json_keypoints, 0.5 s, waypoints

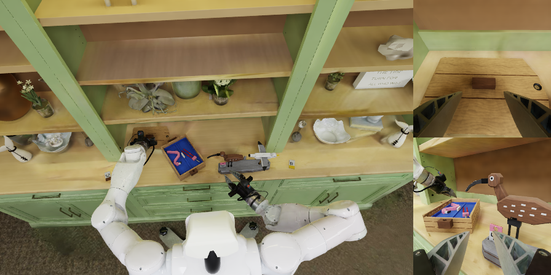R 423 -117 103, 81 56 -14, 57 -82 -1, 35. L 712 329 54, 76 -1 -64, -2 -100 0, 57. Camera -85 4 1265, 54 -2 -84, -7 -100 -2
{"right": {"points": [325.5, -184.7, 120.6, 407.7, -94.7, 103.7, 438.6, -139.7, 103.0]}, "left": {"points": [620.4, 330.5, 131.5, 711.4, 290.3, 54.0, 712.9, 367.6, 54.3]}}

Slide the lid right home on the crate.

{"right": {"points": [325.3, -184.6, 120.6, 407.5, -94.6, 103.6, 438.4, -139.5, 102.9]}, "left": {"points": [663.7, 331.5, 94.6, 754.5, 288.2, 18.3, 757.8, 366.5, 18.1]}}
